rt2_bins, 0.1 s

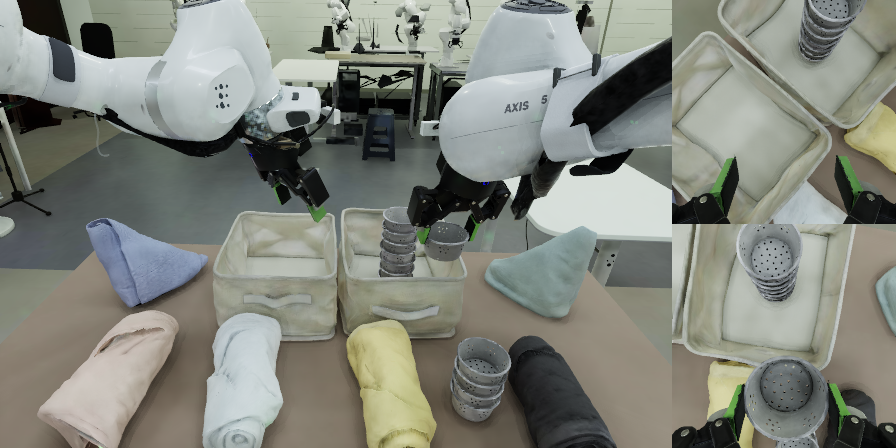R 480 -184 229, 33 8 -94, 22 -98 0, 75. L 537 48 241, 29 -30 -91, -71 -71 0, 86. Camera -103 -22 562, 88 2 -48, 3 -100 2

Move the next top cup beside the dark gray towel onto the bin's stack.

0 139 131 131 128 128 128 155 128 128 128 128 128 128 0
